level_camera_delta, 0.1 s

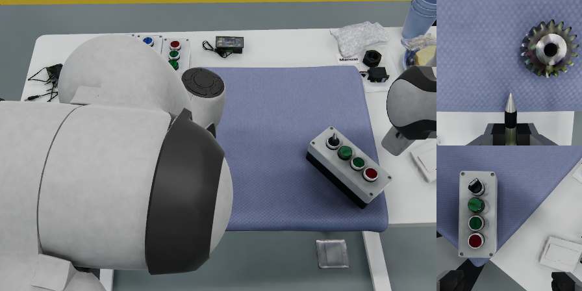R 365 679 438, 0 100 0, 76 0 65, 77. L -70 807 441, -16 99 2, 1 2 -100, 9. Camera 901, 0 86 52, 100 0 0

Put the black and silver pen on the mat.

R500500500500500500501 L576484526497498501491
